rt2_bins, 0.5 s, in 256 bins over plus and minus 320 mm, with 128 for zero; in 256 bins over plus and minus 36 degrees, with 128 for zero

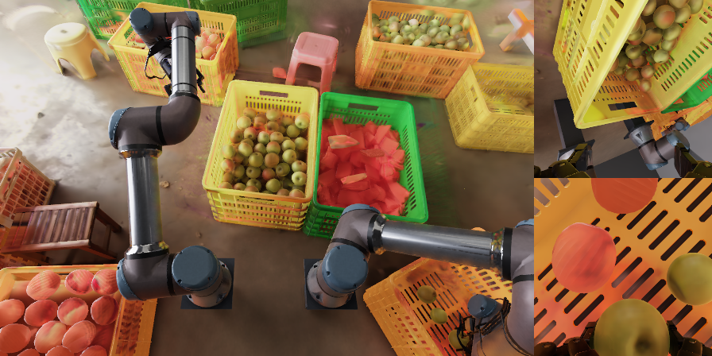R -160 -715 72, -9 19 -98, 94 -32 -15, 70. L 627 286 498, -67 -55 -49, 36 -82 44, 87. Camera -187 24 1305, 51 -1 -86, 0 -100 2

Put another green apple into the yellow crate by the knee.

0 128 128 129 128 128 128 169 128 128 128 128 128 128 0
